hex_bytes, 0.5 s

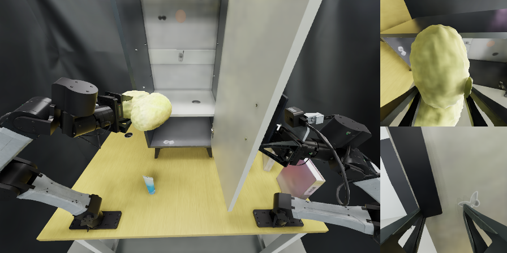R 188 269 286, -99 -14 7, 4 18 98, 70. L -206 257 427, 37 29 88, 9 -96 27, 75. Camera 723, 0 61 79, 100 0 0

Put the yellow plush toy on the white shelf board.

8866687D59F07AF6697D76618A19237DC7AA7CAA39
